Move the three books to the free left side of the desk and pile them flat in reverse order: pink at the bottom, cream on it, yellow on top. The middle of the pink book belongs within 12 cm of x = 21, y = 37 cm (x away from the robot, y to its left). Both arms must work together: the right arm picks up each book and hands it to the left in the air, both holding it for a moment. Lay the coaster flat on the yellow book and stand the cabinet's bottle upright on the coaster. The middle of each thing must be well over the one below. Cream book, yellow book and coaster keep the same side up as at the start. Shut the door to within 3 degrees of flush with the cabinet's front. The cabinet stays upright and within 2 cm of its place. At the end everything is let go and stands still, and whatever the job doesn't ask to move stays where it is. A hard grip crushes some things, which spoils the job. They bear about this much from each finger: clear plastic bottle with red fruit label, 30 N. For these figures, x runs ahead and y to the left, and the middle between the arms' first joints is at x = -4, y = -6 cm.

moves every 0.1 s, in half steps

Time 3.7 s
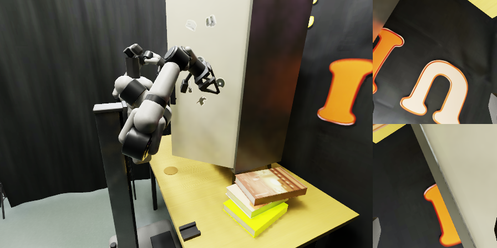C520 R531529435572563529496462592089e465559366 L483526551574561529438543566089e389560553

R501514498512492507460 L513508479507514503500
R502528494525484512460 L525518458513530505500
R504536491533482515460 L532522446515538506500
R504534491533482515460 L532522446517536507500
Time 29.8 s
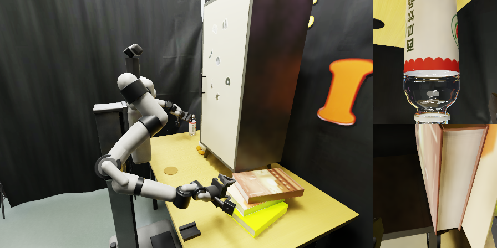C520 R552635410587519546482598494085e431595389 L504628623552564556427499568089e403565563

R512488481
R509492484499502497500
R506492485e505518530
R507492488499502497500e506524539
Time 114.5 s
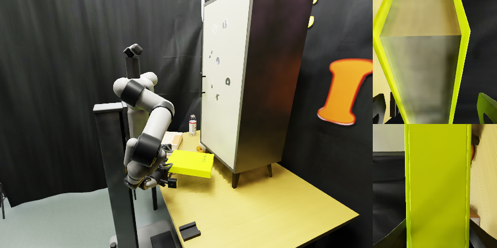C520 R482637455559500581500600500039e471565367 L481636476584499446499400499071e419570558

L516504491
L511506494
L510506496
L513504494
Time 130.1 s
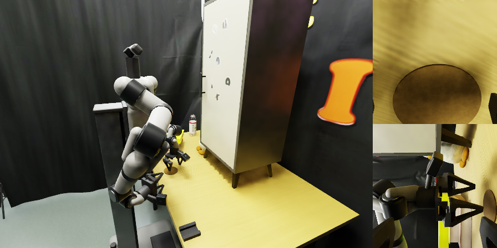C520 R473636428559499581500600500066e474556365 L482662488500600495435496424089e430594539

L526522483513510499500
L525516497510504496500
L516516498504502495500
L509518499
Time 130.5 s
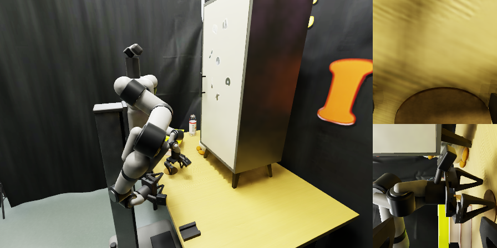C520 R473636428559499581500600500066e474556365 L484667488500600501432501426089e434595536

L506516500
L510510502e496508490
L509508499e493510486
L507512499
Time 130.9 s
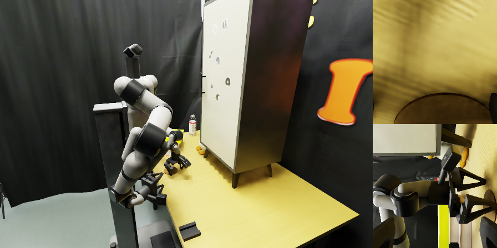C520 R473636428559499581500600500066e474556365 L484668488500600501431501427089e434595536

L507518499
L507520499
L507518499
L508518497
L508518497
L508518497
L508518497
L510518497
L508518497
L508518497
L510518496
L510518496
L508518497
L507518499
L508518497
L503514493
L497510490
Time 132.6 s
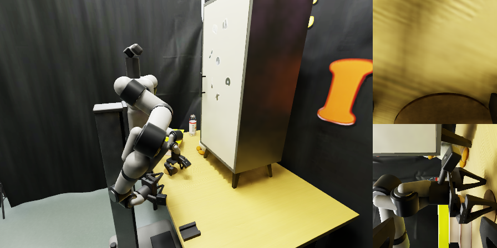C520 R473636428559499581500600500066e474556365 L484668488500600502431501427089e434595536

L488510497
L481510505
L500500500500500500500
L500500500500500500500
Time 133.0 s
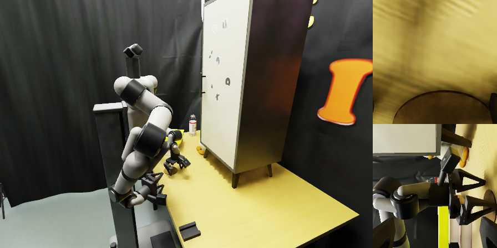C520 R473636428559499581500600500066e474556365 L484668488501600502432502427089e433595536

hold
hold
hold
hold
hold
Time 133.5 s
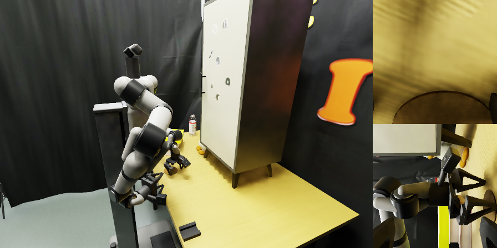C520 R473636428559499581500600500066e474556365 L484668488501600502432502427089e433595536

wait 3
L501498498
L501494498496500500500
L491496494
L481500493
L478504500
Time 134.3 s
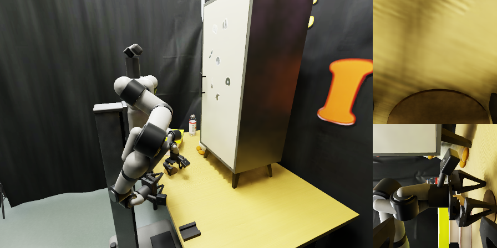C520 R473636428559499581500600500066e474556365 L482668487501600500432500427089e431595537

L477506510e473502502
L475504520e471498508
L467504523
L477504519503500503495
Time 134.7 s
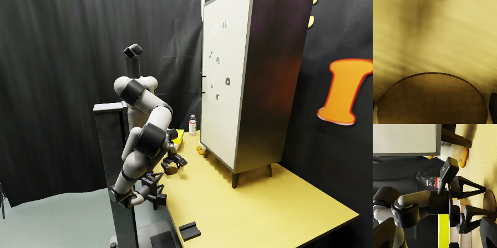C520 R473636428559499581500600500066e474556365 L479668490502600499431501427089e427595538

L487504510503500503495
L496502505502500501495
L496500505
L496500505
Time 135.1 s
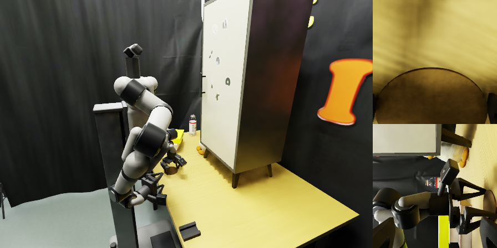C520 R473636428559499581500600500066e474556365 L478668490502600499431500427086e426594539

L495502507
L496502505
L498500506
L497480507
L498458510
L509450525
L519452549
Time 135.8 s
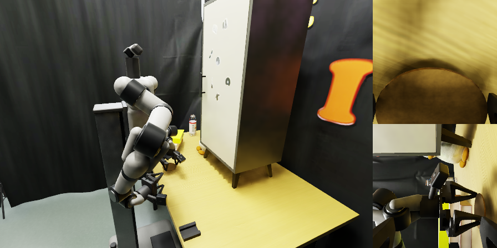C520 R473636428559499581500600500066e474556365 L477662494501600500431500427086e426591543

L519458570
L513462564
L508476538
L513476533
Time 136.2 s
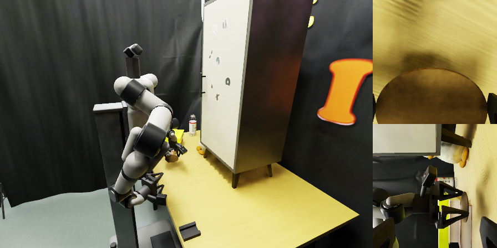C520 R473636428559499581500600500066e474556365 L479656506501600502432502427086e427582553

L508476529
L511474537
L511482522
L508484512
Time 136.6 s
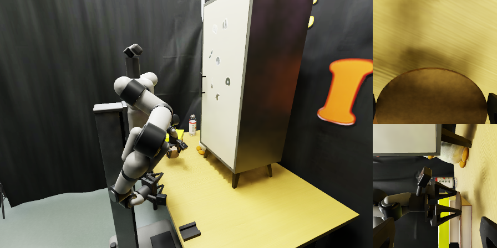C520 R473636428559499581500600500066e474556365 L480653513501600502432502427086e427575557

L507484509
L507486514
L509486510
L507488505
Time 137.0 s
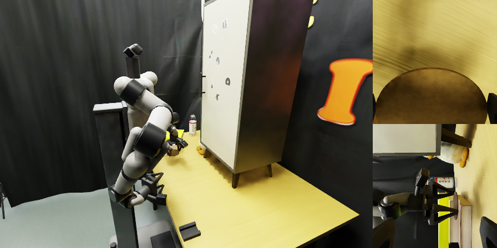C520 R473636428559499581500600500066e474556365 L480651517501600502432502427086e427571560

L506488502e514472512
L506488502e516470513
L508490512
L505494509
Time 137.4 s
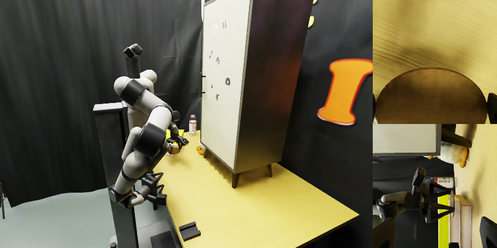C520 R473636428559499581500600500066e474556365 L482649519502600502432502427086e428567562

L500498496
L499498491
L500498489
L499498491
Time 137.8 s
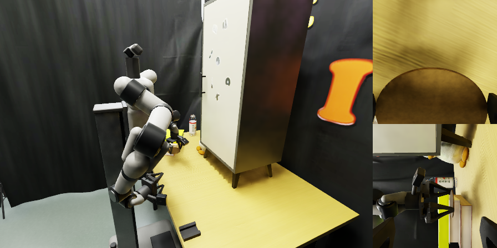C520 R473636428559499581500600500066e474556365 L482649519502600501432502427086e429566562

L501500492
L502500494
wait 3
L500470511500516500500
L499442523500532500500
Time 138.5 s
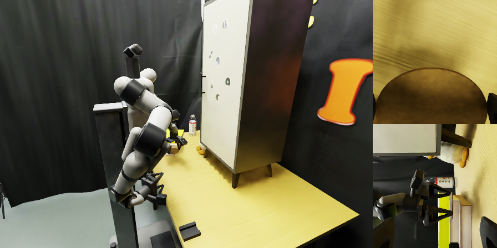C520 R473636428559499581500600500066e474556365 L479647517498600497426497433086e430560564

L511424552506538496500
L520424562507536492500
L505438562505538493500e484360502
L497452568504538495500e464374492
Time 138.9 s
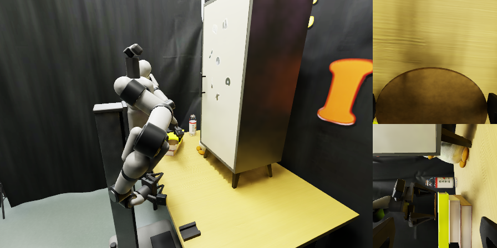C520 R473636428559499581500600500066e474556365 L477634524498600496410497457086e428534566

L496464585509536495500
L493474588507534492500
L487486555503520497500
L483492558504518500500
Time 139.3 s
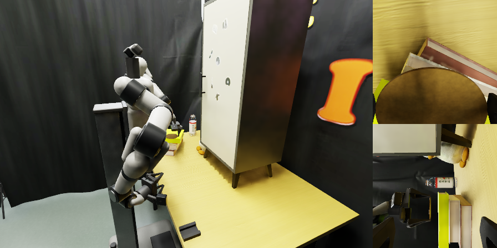C520 R473636428559499581500600500066e474556365 L475630537500600498403500476086e419519564

L483492564503530497500
L480494561505522498500
L478494565504520500500
L477494562503530499500
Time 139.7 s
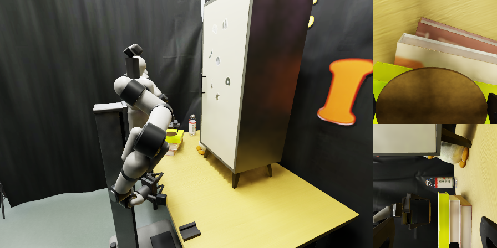C520 R473636428559499581500600500066e474556365 L472630547501600498400501496086e413514561

L481494559504522500500
L477496562504520500500
L477494562501530498500
L481494557503522499500
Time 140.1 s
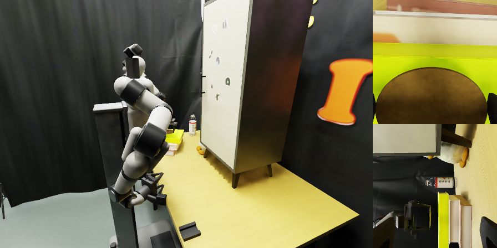C520 R473636428559499581500600500066e474556365 L465630559498600498401499513086e409511560

L487496566506522496500
L485498563501532496500
L486500557503524497500
L497524535503512497500
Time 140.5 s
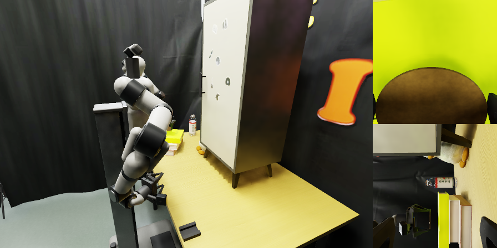C520 R473636428559499581500600500066e474556365 L462630570500600500404500528086e408511560

L500548511501508498500
L500550504
L504538500
L508518501501502498504
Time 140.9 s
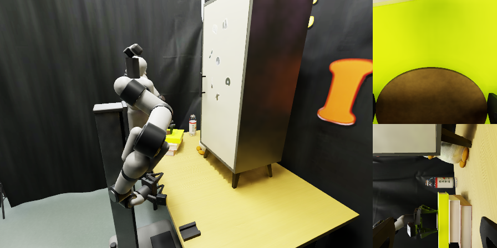C520 R473636428559499581500600500066e474556365 L461638570499600499405499531086e412515562

L507506503e496510505
L507500503e492506503
L500500500500500500500
L500500500500500500500
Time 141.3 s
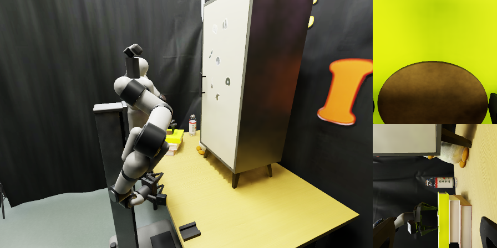C520 R473636428559499581500600500066e474556365 L463637572501600500405501531089e412516563

L490500503
hold
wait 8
L499484491
L499466482
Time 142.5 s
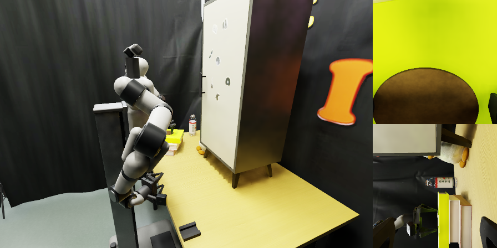C520 R473636428559499581500600500066e474556365 L462636570499600500405499531089e410515562

L506436491
L508418507503500497500
L525418540510508491500
L540426566518516488500
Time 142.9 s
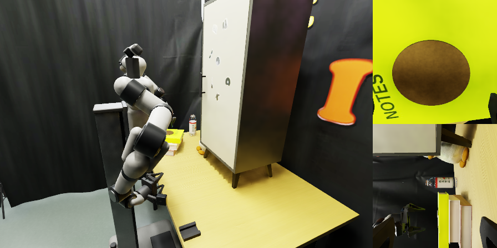C520 R473636428559499581500600500066e474556365 L464622572502600504407501536089e404508558

L548442573520518487500
L541456570518516488500
L537466562515516489500
L526478538510510491500
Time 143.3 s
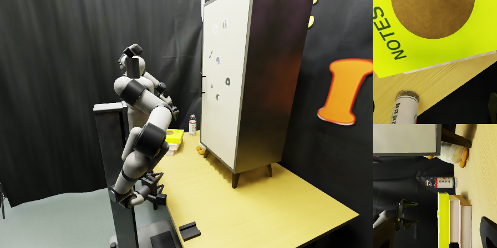C520 R473636428559499581500600500066e474556365 L470614586509598516411501545089e404507557

L535476536510510491500
L539472548513514490500
L546464562516518487500
L531476536510512491500
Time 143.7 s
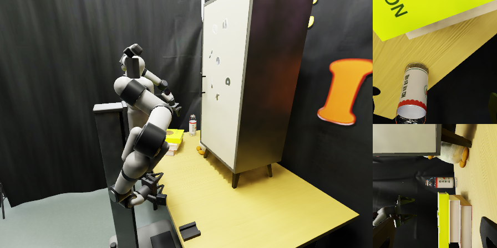C520 R473636428559499581500600500066e474556365 L476609595517596523415502553089e405507558

L534490533511512489500
L545492548517516485500
L544492550516514487500
L545504544516512487500
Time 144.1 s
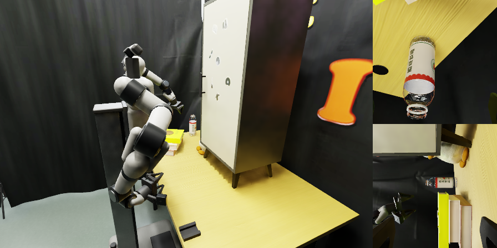C520 R473636428559499581500600500066e474556365 L483607604527591532421502561089e408509560

L553516545520514482500e521530523
L542518534514512486500e515530521
L527538524511512489500
L520546530515510489500
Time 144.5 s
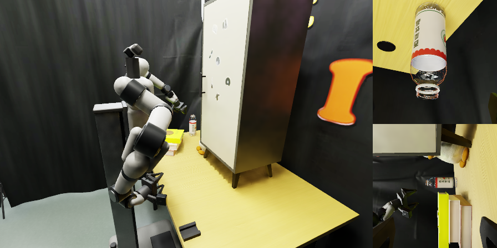C520 R473636428559499581500600500066e474556365 L491610613539583541427501568089e412514563

L533536531516510487500
L527522509506508491500
L522518509505506493500
L524514516508506490500
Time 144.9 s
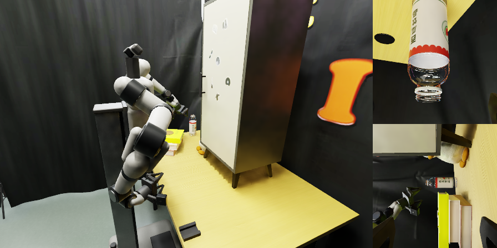C520 R473636428559499581500600500066e474556365 L495615617545577544430500572089e415519565

L524516514507506492500
L520516508505504493500
L520508508505504493500
L519506507505504493500
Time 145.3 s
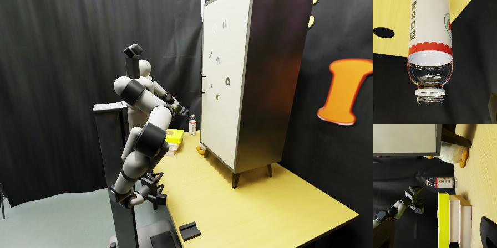C520 R473636428559499581500600500066e474556365 L498618619549573547432499573089e418522566

L519506507502504494500
L517508507502504494500
L516506509504504495500
L514504503
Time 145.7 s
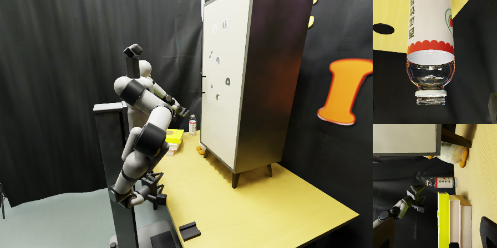C520 R473636428559499581500600500066e474556365 L500620621552571548433499574089e419524567

L511500500
L511496500
L508496501
L508496501
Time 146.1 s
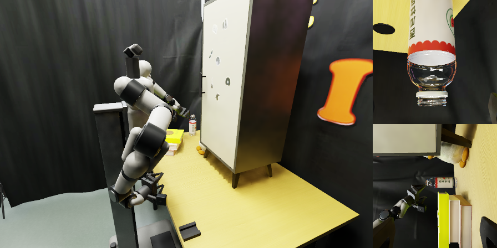C520 R473636428559499581500600500066e474556365 L500620621552571547433499574089e420525567

L506498500
L504498500
hold
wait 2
L516522515
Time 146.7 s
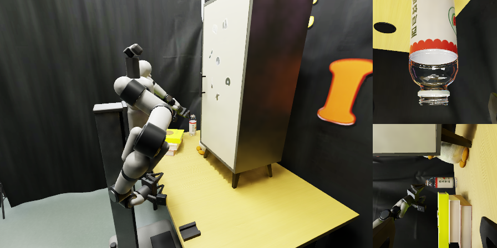C520 R473636428559499581500600500066e474556365 L501620622553570548433499575089e421526567

L529544529
L527552519
L526560510
L532558522
